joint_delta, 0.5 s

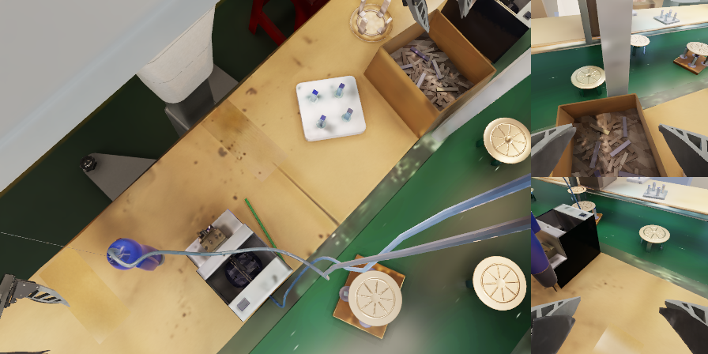R joints -148 -44 169 -101 34 27 79, 255 -498 217, 68 43 -60, 52 -85 -2, 79. L joints 131 -43 -152 -120 -39 51 -49, 356 410 217, 76 -31 -57, -36 -93 2, 79. Camera 457 -199 968, -17 17 -97, 72 70 0

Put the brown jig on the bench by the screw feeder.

L462508553504491493515500
